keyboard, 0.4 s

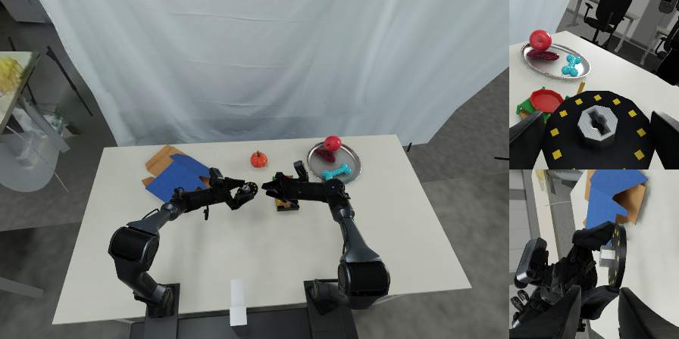R 68 782 446, -84 46 29, 43 89 -17, 28. L -10 836 474, 92 20 33, 38 -37 -85, 80. Camera 1054, 2 83 56, 100 -3 0

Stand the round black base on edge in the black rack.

R> w1 x1 L> r1 x11
